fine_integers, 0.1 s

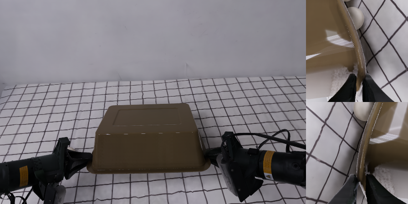R 264 -109 79, 48 66 -58, 46 37 81, 7. L 261 205 78, 50 -68 -54, -41 37 -83, 7. Camera 10 16 551, 69 3 -73, 0 -100 -4
26405,-10923,7872,10072,24086,13150,732,26120,20492,7848,-9377,23857,-13504,674

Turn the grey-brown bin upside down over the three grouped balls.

24584,-10561,5250,7425,25563,12566,1963,24510,20525,5398,-7476,24815,-12805,1894
